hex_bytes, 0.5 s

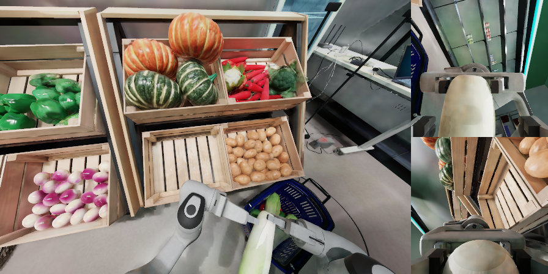R 243 534 52, -91 1 42, 13 96 24, 59. L 183 530 46, 92 -1 -39, -11 -96 -25, 77. Camera 1160, 2 78 63, 100 -2 0

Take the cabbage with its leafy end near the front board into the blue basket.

91D96C5C45438F68E2C448017FD611800800800005
